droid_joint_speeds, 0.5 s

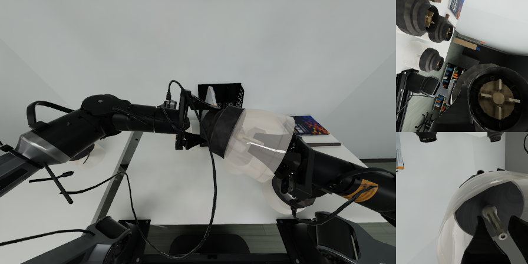R joints 58 34 -30 -88 -1 -84, 142 -78 345, 53 85 0, -84 53 15, 35. L joints -23 67 -61 -74 60 -22, 205 17 348, 14 -95 -27, 33 -21 92, 74. Camera 1 40 539, 68 3 -73, 0 -100 -3

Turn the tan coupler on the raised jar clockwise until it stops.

[0.13, 0.00, 0.00, 0.02, 0.14, -0.02, 0.63, 0.00, 0.00, 0.02, -0.02, -0.01, 0.03, 0.42]
